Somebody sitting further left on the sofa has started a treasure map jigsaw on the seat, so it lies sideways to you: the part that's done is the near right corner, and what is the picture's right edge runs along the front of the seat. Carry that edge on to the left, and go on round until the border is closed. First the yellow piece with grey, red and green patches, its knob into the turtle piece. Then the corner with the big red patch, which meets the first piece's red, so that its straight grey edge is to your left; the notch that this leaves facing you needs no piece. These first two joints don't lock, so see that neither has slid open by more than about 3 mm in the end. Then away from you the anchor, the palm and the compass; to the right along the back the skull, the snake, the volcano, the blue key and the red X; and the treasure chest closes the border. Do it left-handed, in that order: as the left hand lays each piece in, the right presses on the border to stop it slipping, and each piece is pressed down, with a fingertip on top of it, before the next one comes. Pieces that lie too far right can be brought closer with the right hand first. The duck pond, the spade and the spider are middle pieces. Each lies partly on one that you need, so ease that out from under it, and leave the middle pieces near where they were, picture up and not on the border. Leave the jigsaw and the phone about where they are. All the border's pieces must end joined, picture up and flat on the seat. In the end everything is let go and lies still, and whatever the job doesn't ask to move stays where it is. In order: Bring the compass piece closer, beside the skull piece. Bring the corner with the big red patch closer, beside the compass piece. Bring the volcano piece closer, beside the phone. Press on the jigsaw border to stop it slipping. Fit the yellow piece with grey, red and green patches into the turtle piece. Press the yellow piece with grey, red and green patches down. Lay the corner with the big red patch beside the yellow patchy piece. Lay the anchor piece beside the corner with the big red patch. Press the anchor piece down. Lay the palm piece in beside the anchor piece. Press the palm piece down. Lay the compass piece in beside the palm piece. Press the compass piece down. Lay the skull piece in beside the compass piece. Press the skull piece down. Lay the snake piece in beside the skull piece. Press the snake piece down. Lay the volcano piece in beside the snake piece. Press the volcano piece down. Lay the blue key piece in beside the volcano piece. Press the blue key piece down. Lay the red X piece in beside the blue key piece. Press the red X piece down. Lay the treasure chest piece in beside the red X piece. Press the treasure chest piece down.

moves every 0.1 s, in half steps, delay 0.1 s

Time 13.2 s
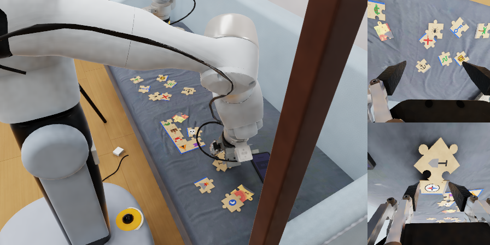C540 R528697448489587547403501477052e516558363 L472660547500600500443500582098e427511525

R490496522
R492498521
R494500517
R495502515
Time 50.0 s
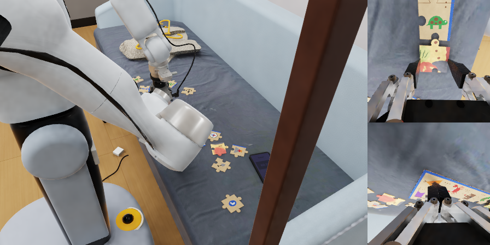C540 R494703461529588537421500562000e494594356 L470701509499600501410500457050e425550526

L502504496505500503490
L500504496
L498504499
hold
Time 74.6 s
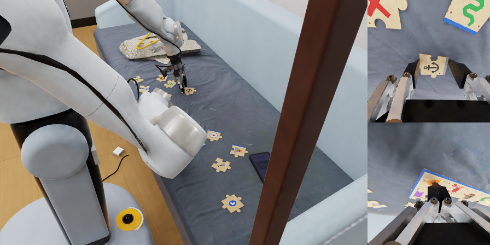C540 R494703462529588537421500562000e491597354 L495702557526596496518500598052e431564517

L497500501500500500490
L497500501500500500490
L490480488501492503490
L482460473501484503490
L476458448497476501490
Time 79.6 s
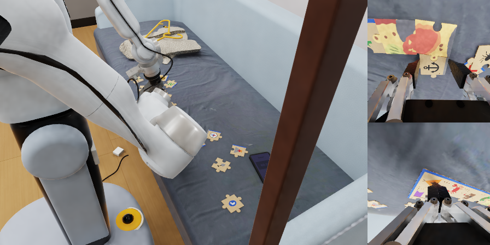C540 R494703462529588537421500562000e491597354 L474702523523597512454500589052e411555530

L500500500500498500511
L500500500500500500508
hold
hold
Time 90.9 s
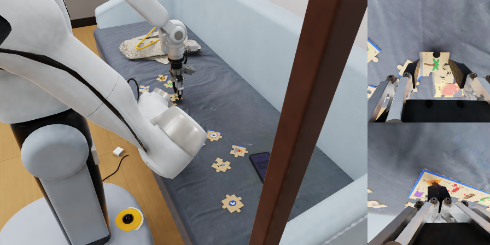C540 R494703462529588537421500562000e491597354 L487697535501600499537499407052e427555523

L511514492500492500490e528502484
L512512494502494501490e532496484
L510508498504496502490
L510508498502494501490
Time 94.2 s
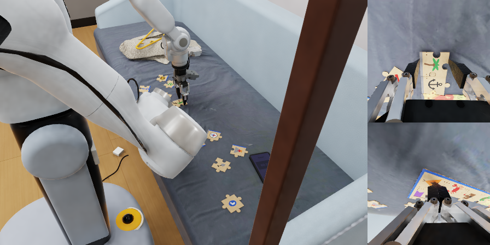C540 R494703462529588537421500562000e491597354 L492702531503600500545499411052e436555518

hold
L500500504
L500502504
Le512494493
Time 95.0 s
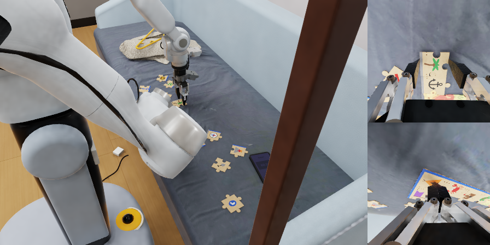C540 R494703462529588537421500562000e491597354 L491702532502600500545499411052e438554517

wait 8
L500502500
hold
hold
L496504498
L496504498
L498504499e512496493
L498504499e512496493
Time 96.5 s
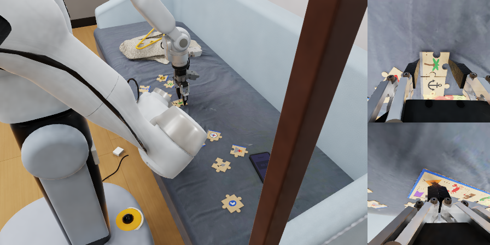C540 R494703462529588537421500562000e491597354 L492702532503600500545499411052e438554517

hold
hold
hold
L498496499
L498492499
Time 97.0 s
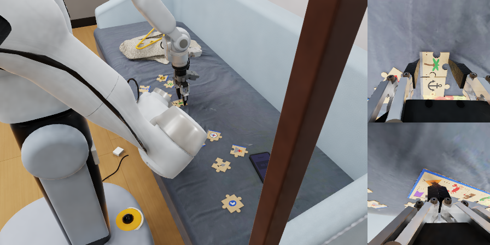C540 R494703462529588537421500562000e491597354 L492702531503600500545499411052e439553516

L498492499
L500494504
L500496504504500497490
L498498504504500495490
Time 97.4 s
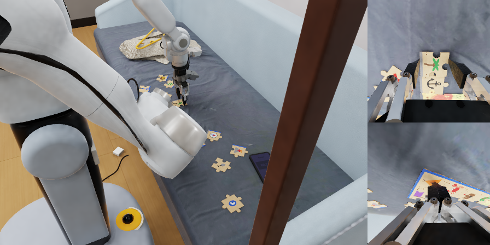C540 R494703462529588537421500562000e491597354 L492701531503600501545499411052e439552517

L497500501
L498502504e510492494
Le512494494
L503498504
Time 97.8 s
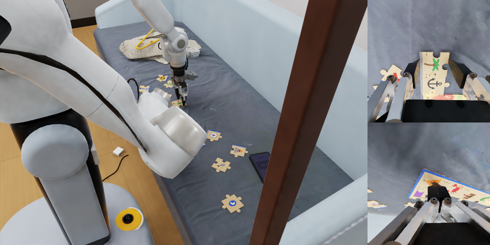C540 R494703462529588537421500562000e491597354 L491702531504600501545499411052e439552517

L505498503
L504498502
L504498502
hold
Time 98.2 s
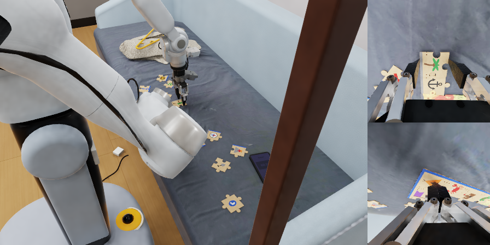C540 R494703462529588537421500562000e491597354 L491702531504600502545499411052e440551517

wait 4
L500502500
hold
hold
hold
L500504500
hold
hold
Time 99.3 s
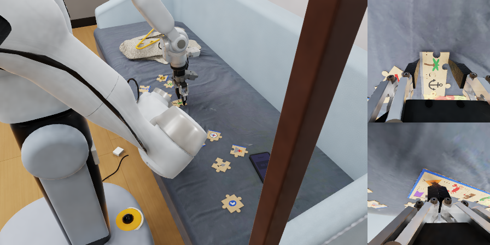C540 R494703462529588537421500562000e491597354 L491702532504600502545500411052e440551517

hold
L501502498
Le510496494
Le510496494
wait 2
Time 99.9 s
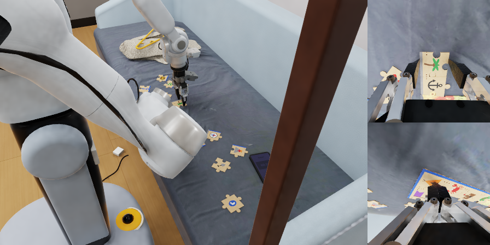C540 R494703462529588537421500562000e491597354 L491702531504600502545500411052e441551516

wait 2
L501500503
L501500503
L501500503
hold
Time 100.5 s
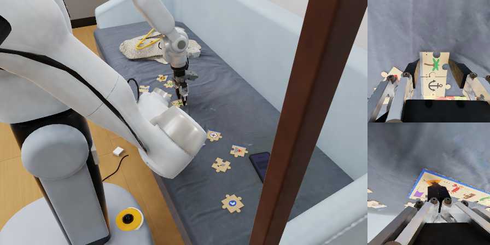C540 R494703462529588537421500562000e491597354 L492702532505600502545500411052e441551516

hold
L498502499500500500514
L498502499500500500511
L498502499500500500508
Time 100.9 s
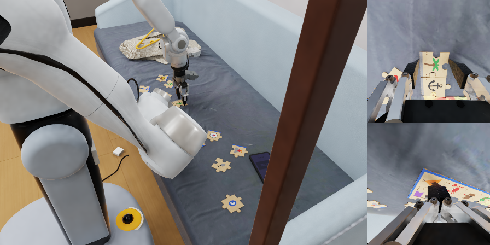C540 R494703462529588537421500562000e491597354 L492702532505600502545500411058e441551516

hold
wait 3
L500494500
L500486500
L495486497500500500460
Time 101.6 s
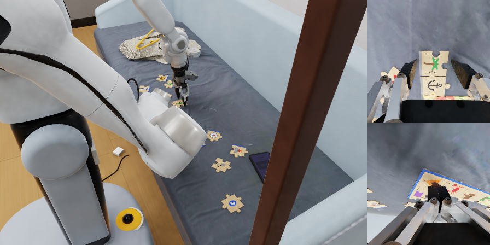C540 R494703462529588537421500562000e491597354 L492702531505600502545500411062e441551516

L489492499500500500460
L484498497500500500466
L489498499500500500486
L491500500500500500495
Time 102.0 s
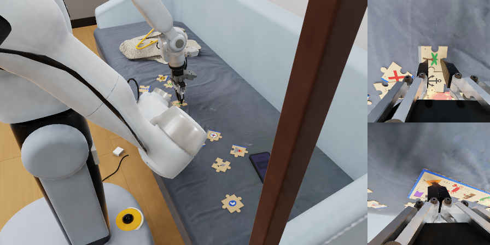C540 R494703462529588537421500562000e491597354 L490701530505600501545499411021e440549517

L491504500e505496498
L493504501e506496496
L498502499
L504500500
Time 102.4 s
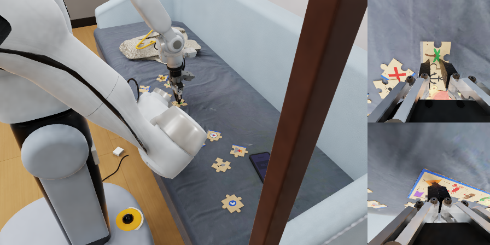C540 R494703462529588537421500562000e491597354 L488702530505600501545499411018e440549517

L504502502
hold
hold
hold
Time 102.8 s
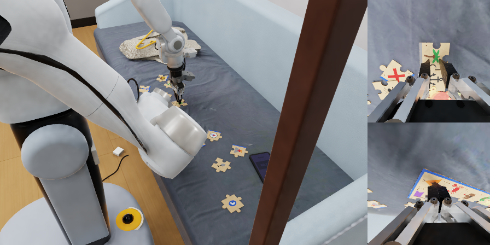C540 R494703462529588537421500562000e491597354 L488702530505600501545499411018e441548517

hold
L500496500
L500488500
L509474486502508501500
L520460477504518500500
L520472481504560500540
L509488491504598502540
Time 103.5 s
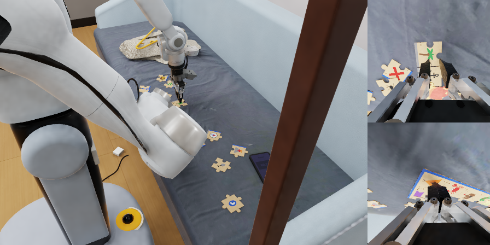C540 R494703462529588537421500562000e491597354 L490697527505600503532501405023e443544516

L496498503506608505537
L499496506507610503518
L505494504507610503508e523490480
L499496506509610504500e517494484
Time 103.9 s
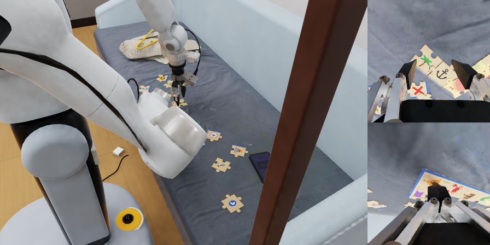C540 R494703462529588537421500562000e491597354 L490697526505600502455504411065e450541511

L520490481505576503500
L535482455505544503500
L549482439504536500500
L547488440504538500500
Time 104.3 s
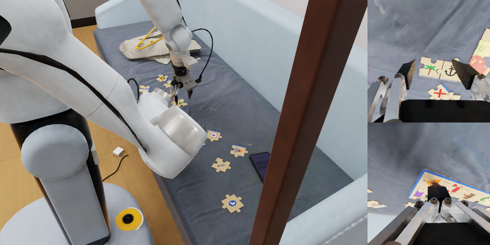C540 R494703462529588537421500562000e491597354 L494695521504600504417506444066e455539506

L543494443505538503500e518502476
L546496442505536503500e514506480
L548498437502534501500
L547500436504536502500
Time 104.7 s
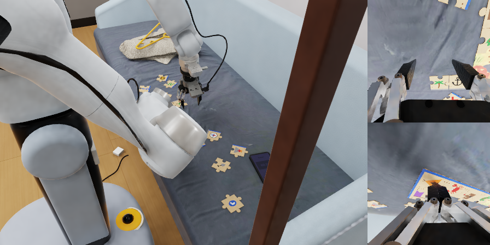C540 R494703462529588537421500562000e491597354 L503694510504600507405506469066e460539500

L545500440505536503500
L544500441505536503500e511516477
L545500444505536503500e505522485
L548500437504532502500
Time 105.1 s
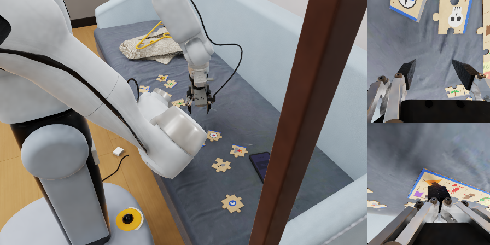C540 R494703462529588537421500562000e491597354 L511694499503599511400504495066e465541492

L545502440504532502500
L539504448504530502500e507526477
L527506467503524504500e496530494
L522510468499514502500
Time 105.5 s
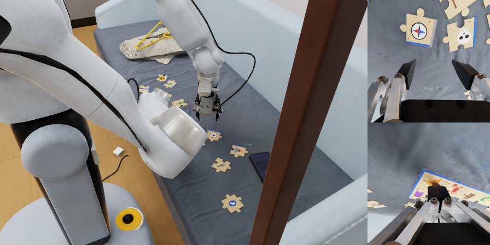C540 R494703462529588537421500562000e491597354 L519695489504599513402501518066e467545486

L519510478500510500500
L517510479502510501500
L513508486502510501500e490528506
L510508489502508501500e484530514
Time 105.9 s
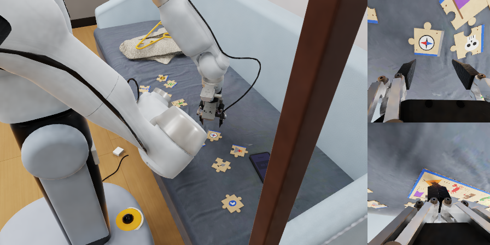C540 R494703462529588537421500562000e491597354 L522697484504599513404500527066e467550484

L509508486498502499500
L511506487498504499500
L512506488500506500500
L509504491e491520505
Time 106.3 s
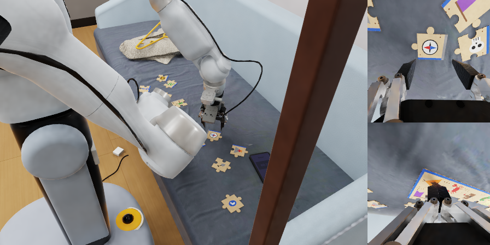C540 R494703462529588537421500562000e491597354 L524699482504599513405500530066e466554484

L504502495e490516511
hold
hold
L501498503
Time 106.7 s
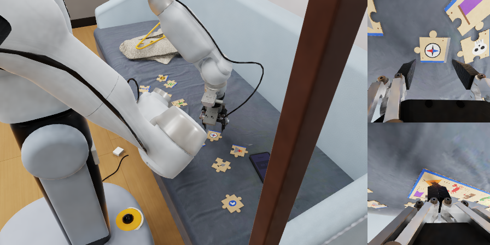C540 R494703462529588537421500562000e491597354 L524700481504599513405499532066e465557485

L501498503
hold
hold
hold
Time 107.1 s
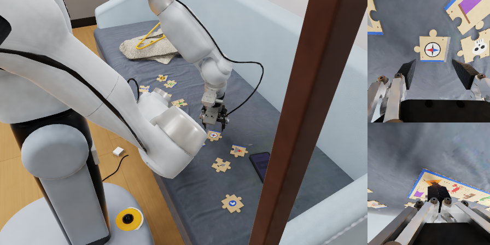C540 R494703462529588537421500562000e491597354 L524699482504599513405500532066e465557485

hold
L502504501
L502510501
L500516500
L497518496e488530503
L499514497e485528508
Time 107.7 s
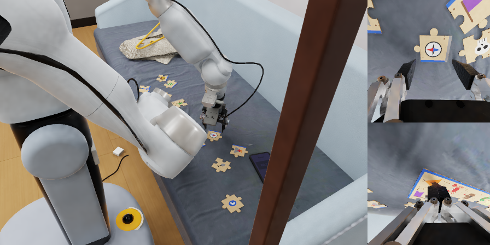C540 R494703462529588537421500562000e491597354 L525701482504599514405500532066e464559484

L497510496
L498504499
hold
hold
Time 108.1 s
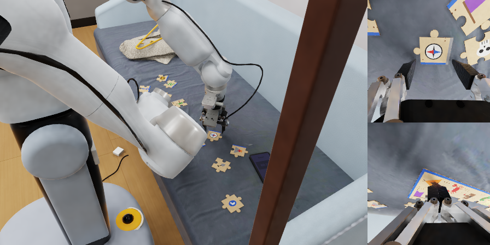C540 R494703462529588537421500562000e491597354 L525702482504599514405500532066e462562485

hold
hold
L498504499
hold
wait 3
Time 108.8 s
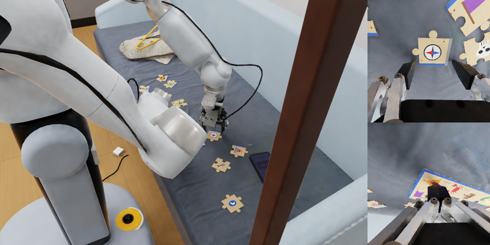C540 R494703462529588537421500562000e491597354 L524703482504599514405499531066e462562485

L502500501500502500475
L502500501500502500475
L502500501500500500482
L499500497500500500490
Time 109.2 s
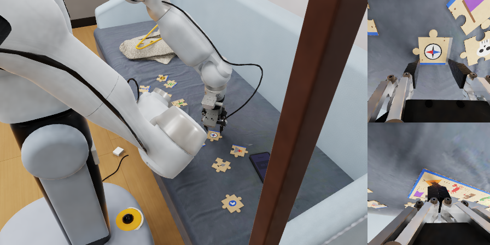C540 R494703462529588537421500562000e491597354 L524703482504599513405500532052e462562485

L499500497500500500490
L498500499500500500490
L493478514500506500490
L488456530500512500490
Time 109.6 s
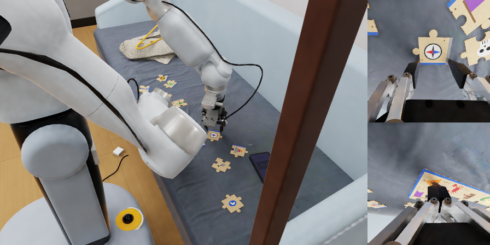C540 R494703462529588537421500562000e491597354 L524702482504599513405500533052e462561486

L485456559500520500490
L483468572500524500490e471470564
L476480568501520503490e468484558
L477488562497518501490
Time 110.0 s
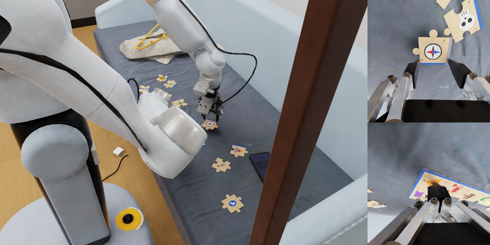C540 R494703462529588537421500562000e491597354 L521696493506599513412499547052e459554496

L478492563498524499490
L478494567500520500490
L477496566502520501490
L478496572503524499490e469494536
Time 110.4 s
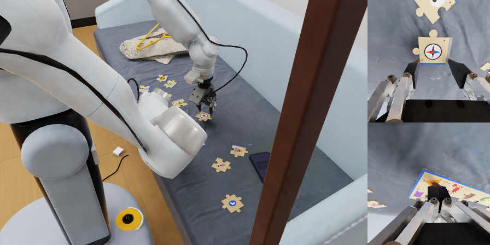C540 R494703462529588537421500562000e491597354 L517695504507599510420500560052e454551503

L478496567502520501490e470498534
L478498563498518499490
L480500564499522497490
L475498570503518499490
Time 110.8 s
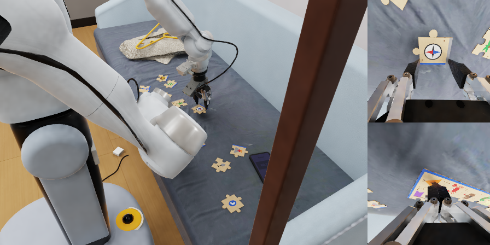C540 R494703462529588537421500562000e491597354 L513695515510599508432500573052e450550509

L478500572503520499490
L481504566502522501490
L478504567502518501490
L485504544503510499490
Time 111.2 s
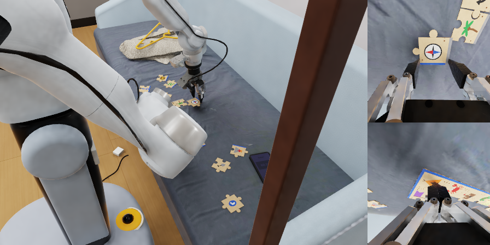C540 R494703462529588537421500562000e491597354 L509695527511599507444500583052e447550512

L488510534503506499490
L491516527500508500490
L489518528502508501490
L495514524503506499490
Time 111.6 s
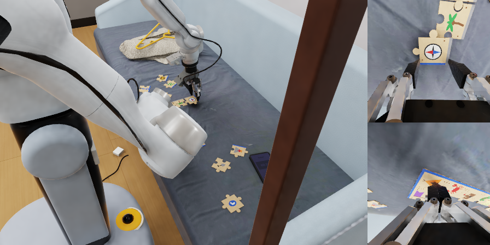C540 R494703462529588537421500562000e491597354 L506697534512599507449500586052e446552512

L497512516500506500490
L497510516
L497508516503504499490
L495508515
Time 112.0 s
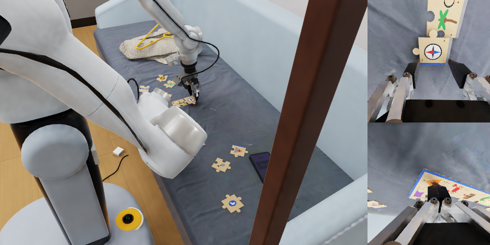C540 R494703462529588537421500562000e491597354 L505700537512599507453500588052e446555511

L496508513500504500490
L497506512
L500502509
hold
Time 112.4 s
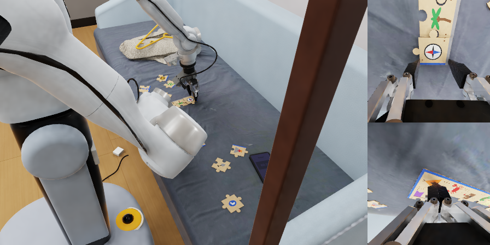C540 R494703462529588537421500562000e491597354 L505701539512599506454500589052e445556511

hold
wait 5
L502500501500502500490
L502500501500504500490
hold
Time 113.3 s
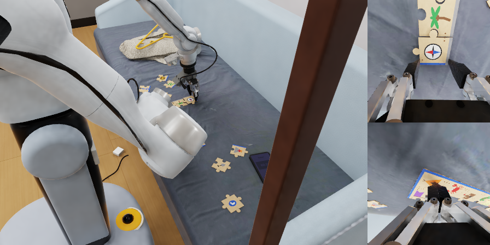C540 R494703462529588537421500562000e491597354 L505701539512599507455500589052e445556510

L500504500
hold
hold
hold
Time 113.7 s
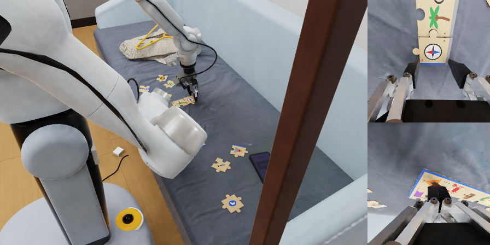C540 R494703462529588537421500562000e491597354 L505702539512599507456499590052e446557510

hold
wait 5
L500502500
hold
hold
